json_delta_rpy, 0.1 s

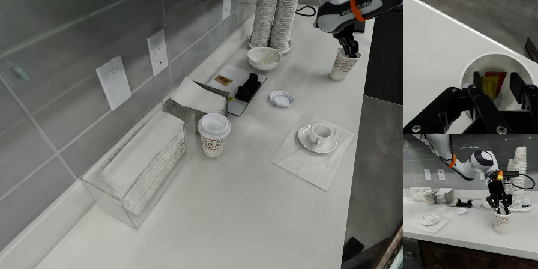R 550 -426 109, -38 -46 -80, -78 63 0, 39. Camera 271 601 576, 51 -43 -74, -64 -77 1

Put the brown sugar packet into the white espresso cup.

{"arm": {"position": {"x": 3.5, "y": 4.1, "z": 13.5}, "rotation": {"roll": 0.2, "pitch": -0.3, "yaw": -0.2}, "grip": 0.46}}
